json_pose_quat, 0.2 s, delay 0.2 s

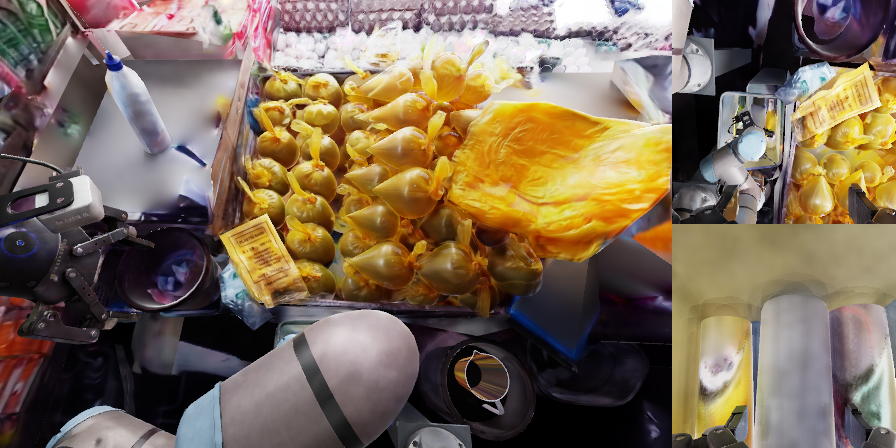R 189 -19 -182, -9 -28 -96, -100 3 9, 78. L 299 214 436, 2 -34 -94, 100 8 0, 87. Camera 227 -56 821, 38 5 -92, 4 -100 -4
{"right": {"position": [0.189, -0.019, -0.182], "rotation": [0.131, 0.694, -0.705, 0.067], "gripper": 0.078}, "left": {"position": [0.299, 0.214, 0.436], "rotation": [0.125, 0.667, 0.725, -0.118], "gripper": 0.087}}

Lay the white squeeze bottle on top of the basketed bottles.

{"right": {"position": [0.188, -0.019, -0.151], "rotation": [0.131, 0.694, -0.705, 0.065], "gripper": 0.079}, "left": {"gripper": 0.088}}
